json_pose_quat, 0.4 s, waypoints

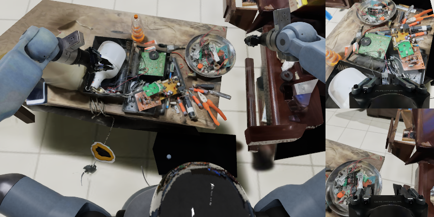R 652 -317 205, 58 9 -81, 15 -99 -1, 42. L 565 225 185, 21 -53 -82, -97 -20 -12, 15. Camera 44 48 1061, 36 -1 -93, -4 -100 0
{"right": {"position": [0.652, -0.317, 0.205], "rotation": [0.026, -0.948, -0.070, -0.309], "gripper": 0.042}, "left": {"position": [0.565, 0.225, 0.185], "rotation": [0.141, 0.728, -0.617, 0.263], "gripper": 0.015}}

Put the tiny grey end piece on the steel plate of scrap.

{"left": {"position": [0.652, 0.104, 0.172], "rotation": [0.130, 0.748, -0.556, 0.338], "gripper": 0.013}}
